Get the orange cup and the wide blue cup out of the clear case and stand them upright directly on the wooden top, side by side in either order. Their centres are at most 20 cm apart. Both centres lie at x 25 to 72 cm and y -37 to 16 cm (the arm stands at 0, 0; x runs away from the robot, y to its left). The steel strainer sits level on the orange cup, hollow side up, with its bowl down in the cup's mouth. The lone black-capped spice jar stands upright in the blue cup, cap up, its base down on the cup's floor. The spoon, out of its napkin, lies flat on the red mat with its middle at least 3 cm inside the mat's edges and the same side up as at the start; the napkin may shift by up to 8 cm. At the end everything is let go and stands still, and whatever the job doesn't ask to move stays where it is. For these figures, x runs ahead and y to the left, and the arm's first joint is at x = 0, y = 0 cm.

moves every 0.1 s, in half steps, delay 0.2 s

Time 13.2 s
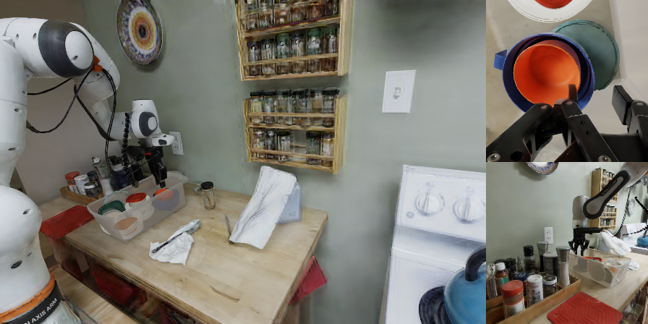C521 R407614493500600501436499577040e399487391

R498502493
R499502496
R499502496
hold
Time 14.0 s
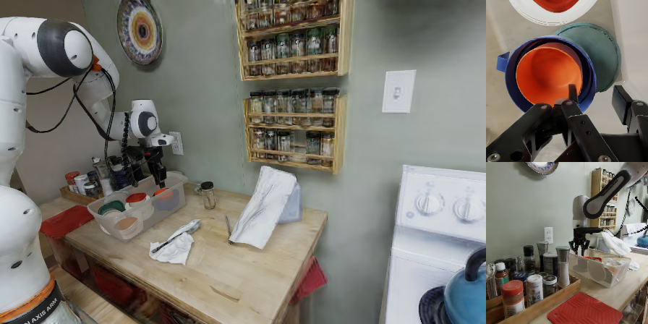C521 R407614492500600500436500577040e398487390

R502510494
R502520486
R501530488
R499536496
R499538502
R500544508
R499544512
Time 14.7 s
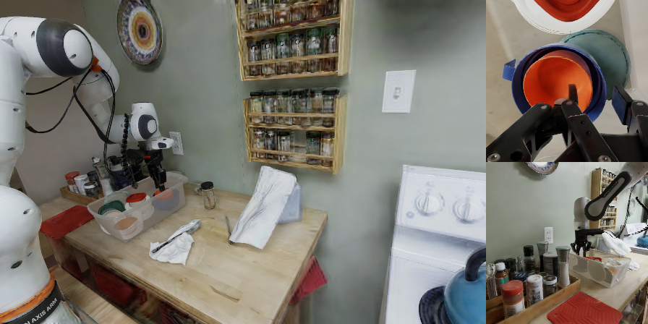C521 R407618489500600499436501577040e399487391

R499546516
R494536521504498501494
R488526526504498501494
R489518524504498501461
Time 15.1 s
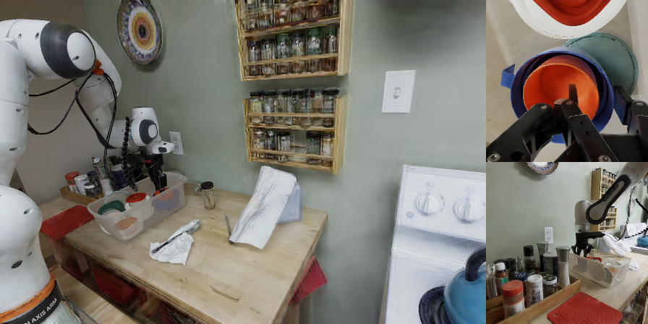C521 R407622488500600499436501577036e399488392

R493514523504500499466
R498512522504500499469
R501512519502500501479
R503514518502500501489
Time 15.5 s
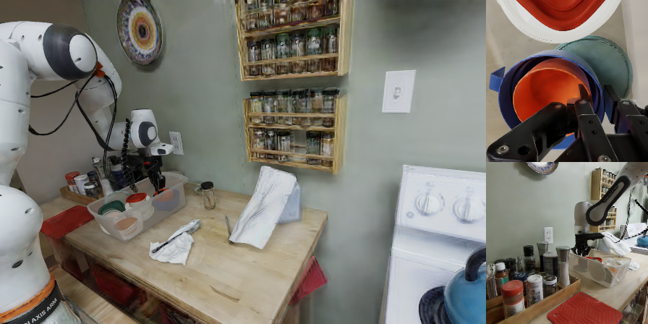C521 R405623489500600500435501576010e399488393

R501514517502500501493
R501514517502500501493
R500514515502500501493
R500514515
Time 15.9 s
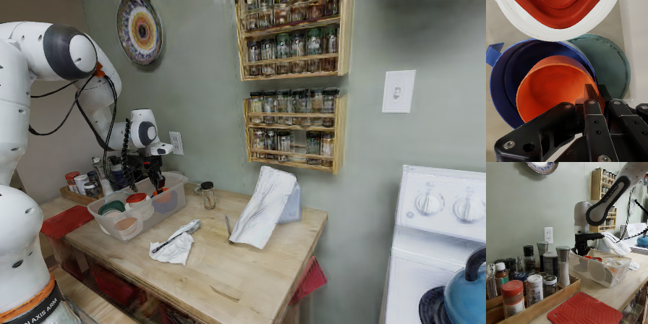C521 R406623490501600500436501576007e399489393

R499512510
R498512508
R496512505
R493488504
